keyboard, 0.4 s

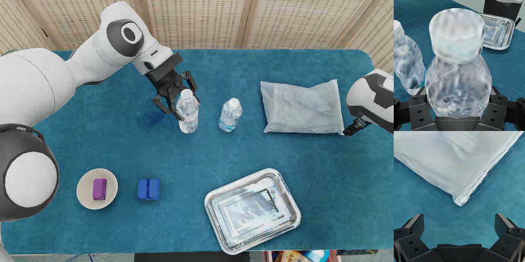R 498 784 324, 0 100 0, 81 0 59, 85. L -18 737 352, 57 60 -56, -70 0 -72, 56. Camera 877, 1 93 36, 100 -1 0

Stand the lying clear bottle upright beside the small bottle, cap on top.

L> x40
